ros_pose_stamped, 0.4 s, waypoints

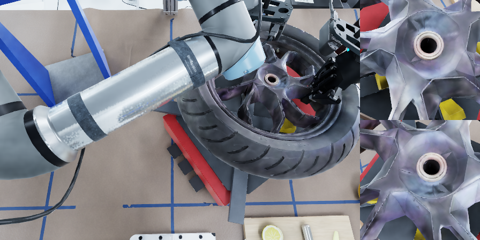R 449 -346 273, -11 29 -95, 90 -38 -22, 14. L 534 -168 273, -28 -8 -95, -84 50 21, 14. Camera 211 -19 794, 33 -2 -94, -3 -100 1
right_pose: {position: {x: 0.4493, y: -0.3461, z: 0.2731}, orientation: {x: -0.831, y: -0.534, z: -0.033, w: 0.154}}
right_gripper: {position: 0.0137}
left_pose: {position: {x: 0.5341, y: -0.1676, z: 0.2732}, orientation: {x: 0.501, y: -0.853, z: -0.036, w: 0.146}}
left_gripper: {position: 0.0136}

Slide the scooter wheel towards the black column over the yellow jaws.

right_pose: {position: {x: 0.4530, y: -0.3486, z: 0.2753}, orientation: {x: -0.832, y: -0.532, z: -0.031, w: 0.154}}
right_gripper: {position: 0.0000}
left_pose: {position: {x: 0.5379, y: -0.1696, z: 0.2802}, orientation: {x: 0.502, y: -0.851, z: -0.035, w: 0.147}}
left_gripper: {position: 0.0000}
